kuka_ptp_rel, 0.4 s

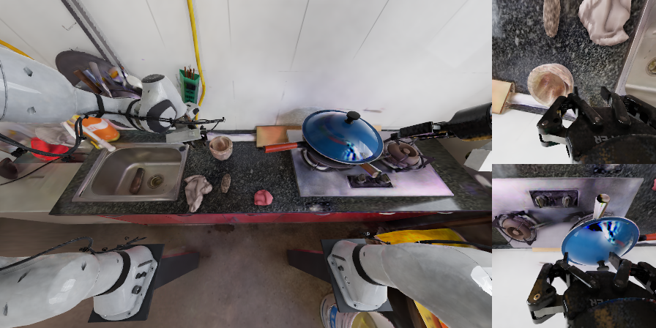R joints -6 -63 -6 -161 -2 126 -11, 345 -513 389, 46 0 -89, 0 100 1, 88. L joints 5 13 -27 -127 -1 144 -31, 519 224 140, 2 -12 -99, -13 98 -13, 55. Camera 68 -1 714, 50 -2 -87, -2 -100 1

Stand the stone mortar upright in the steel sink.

L: PTP_REL {A1 -2.07, A2 2.52, A3 0.04, A4 3.04, A5 0.93, A6 -0.56, A7 -3.54}
L: GRIP(55.4)
